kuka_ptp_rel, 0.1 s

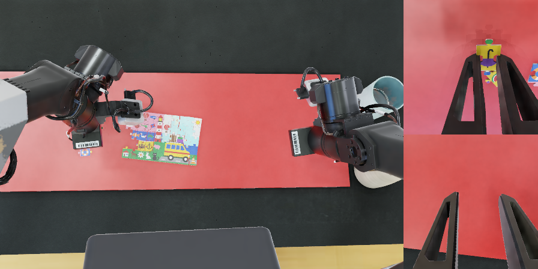R joints 13 98 -42 9 -5 3, 293 -275 83, 25 3 -97, 15 -99 1, 30. L joints -31 127 -82 35 5 55, 329 136 35, 1 -1 -100, -100 -8 -1, 13. Camera 150 -3 852, 19 -9 -98, -4 -100 8

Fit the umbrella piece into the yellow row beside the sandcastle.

R: GRIP(29.2)
L: PTP_REL {A1 -1.10, A2 0.12, A3 -0.01, A4 0.04, A5 0.10, A6 10.96}
L: GRIP(10.7)
